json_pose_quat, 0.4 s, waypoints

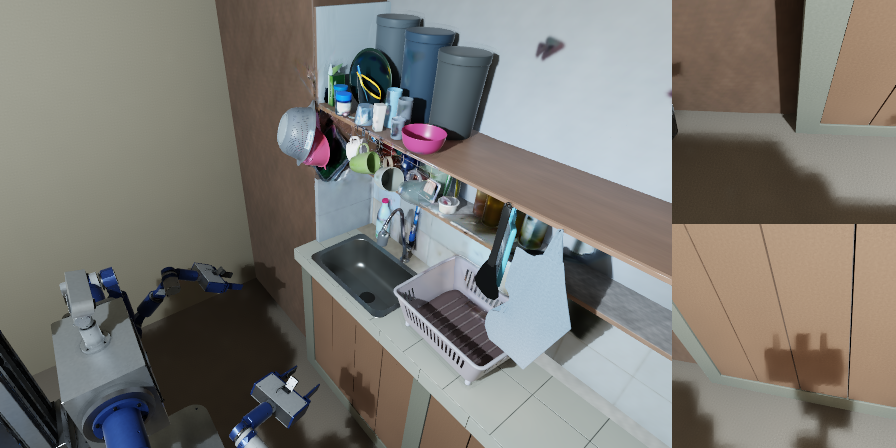R 542 -196 -386, 84 36 -40, 31 -93 -17, 86. L 554 418 -427, 80 5 -59, 7 -100 0, 86. Base. Head 0 15. Camera 175 -906 765, 47 68 -56, 82 -57 0
{"right": {"position": [0.542, -0.196, -0.386], "rotation": [0.159, -0.833, -0.089, -0.523], "gripper": 0.086}, "left": {"position": [0.554, 0.418, -0.427], "rotation": [0.016, -0.892, -0.029, -0.451], "gripper": 0.086}, "base": [0.000, 0.000, 0.000], "head": [0.000, 0.258]}

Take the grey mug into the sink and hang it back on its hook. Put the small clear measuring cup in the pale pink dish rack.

{"right": {"position": [0.527, -0.107, -0.261], "rotation": [0.231, -0.782, -0.122, -0.567]}, "left": {"position": [0.550, 0.430, -0.313], "rotation": [0.020, -0.878, -0.031, -0.478]}}
